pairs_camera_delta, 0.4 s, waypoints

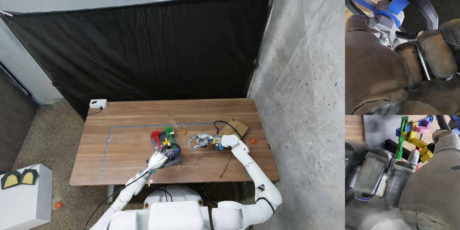R 119 209 1289, -74 67 7, 26 38 -89, 31, tips -43 -144 232, -40 -184 233, -13 -144 130, 6 -146 130, 25 -150 123. L -10 250 1237, 47 -17 87, 26 -91 -32, 43, tips -39 138 237, -40 191 237, -12 143 138, 9 144 134, 28 149 125. Camera 1391, -2 -56 -83

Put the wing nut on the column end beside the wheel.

R: position x=+0 y=+0 z=+0 rotation rx=+0.0 ry=+0.3 rz=+0.6 grip=+3 thumb thumb_x=+0 thumb_y=-1 thumb_z=+0 index index_x=+0 index_y=+0 index_z=+0 | L: position x=-1 y=-3 z=+0 rotation rx=-3.9 ry=-7.2 rz=+15.5 grip=-43 thumb thumb_x=+0 thumb_y=+0 thumb_z=+0 index index_x=+0 index_y=+0 index_z=+0 ring ring_x=+0 ring_y=+0 ring_z=+0 little little_x=+0 little_y=+0 little_z=+0
